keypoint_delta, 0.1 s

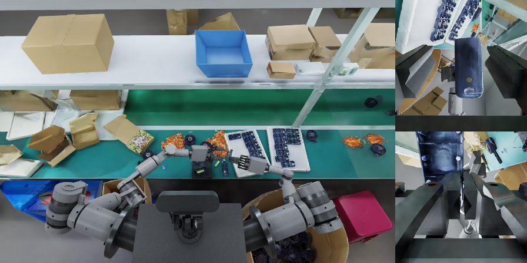R 204 1247 597, -97 -3 26, -16 83 -53, 3. L 140 1247 638, 94 31 13, 21 -85 49, 56. Camera 1439, -1 84 54, 100 1 0

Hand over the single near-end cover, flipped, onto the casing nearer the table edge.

R500500500499504498501496502 L502500501498494510503498497
